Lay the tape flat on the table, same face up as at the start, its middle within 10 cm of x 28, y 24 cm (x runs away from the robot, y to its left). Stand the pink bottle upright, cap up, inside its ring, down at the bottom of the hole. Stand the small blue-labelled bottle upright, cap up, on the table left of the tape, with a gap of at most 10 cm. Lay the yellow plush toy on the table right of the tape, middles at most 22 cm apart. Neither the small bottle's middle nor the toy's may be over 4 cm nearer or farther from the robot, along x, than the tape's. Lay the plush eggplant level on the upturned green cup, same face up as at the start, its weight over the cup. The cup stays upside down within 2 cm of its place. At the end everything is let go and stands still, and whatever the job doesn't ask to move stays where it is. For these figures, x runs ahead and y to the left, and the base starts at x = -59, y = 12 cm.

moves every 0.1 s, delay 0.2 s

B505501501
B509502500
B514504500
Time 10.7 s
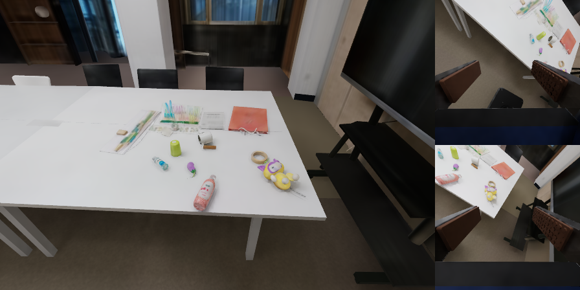C536 R626574335498562578585459535076 L377588315497582557579467552076 E500539

B517505500
B518506500
B519506500
B519506500
B519506500
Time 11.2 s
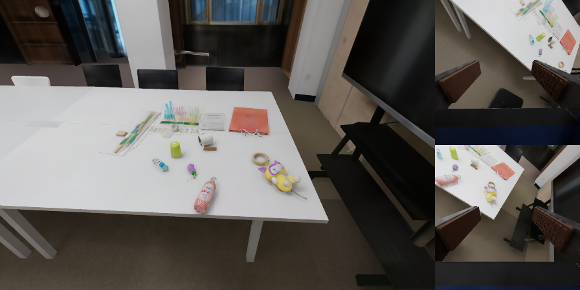C536 R623573335498562578585459534076 L374587317497582557579467551076 E500539

B518506500
B518506500
B518506500
B518506500
B518506500
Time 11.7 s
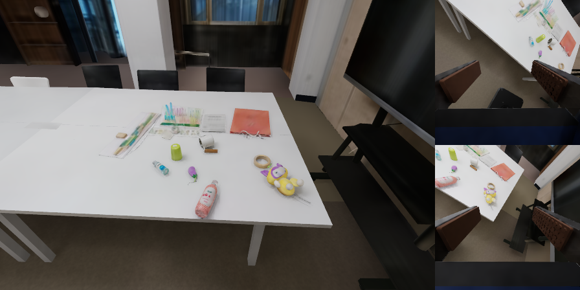C537 R622575333499562578585459534076 L373590316498582557580467551076 E500539

B518506500
B518505500
B518505500
B519506500
B519506500
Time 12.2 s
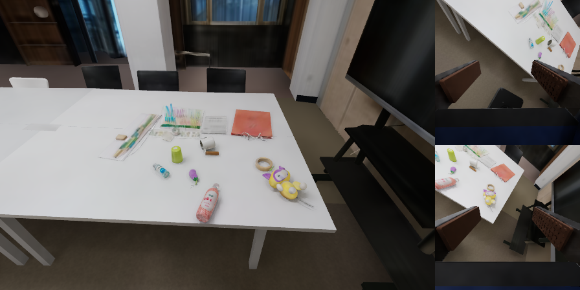C537 R624573333499562578585459534076 L374588316498582557580467550076 E500539

B519506500
B518506500
B518506500
B518506500
B518506500
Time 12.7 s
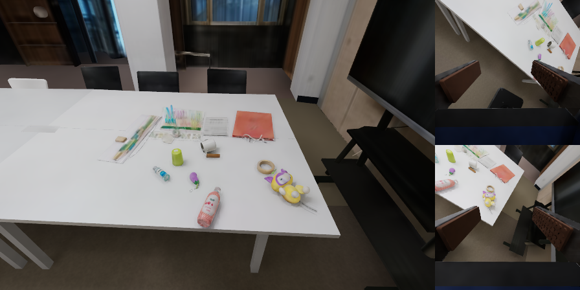C537 R624573333499562578585459534076 L374588316498582557580467551076 E500539

B518506500
B518506500
B518506500
B519506500
B519506500
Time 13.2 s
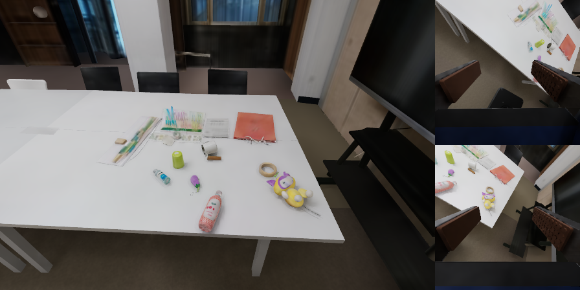C537 R624572333499562578585459534076 L375586316498582557580467551076 E500539

B519506500
B518506500
B518506500
B518506500
B518506500
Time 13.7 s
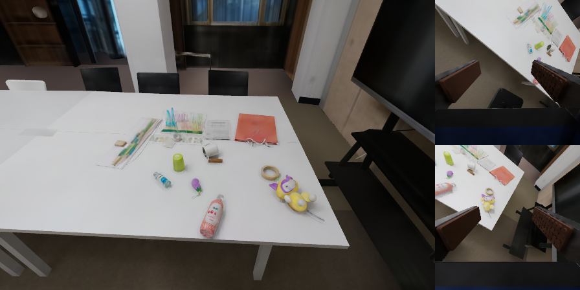C537 R622573333499562578585459534076 L373588316498582557580467551076 E500539

B518506500
B518506500
B518506500
B518506500
B519506500
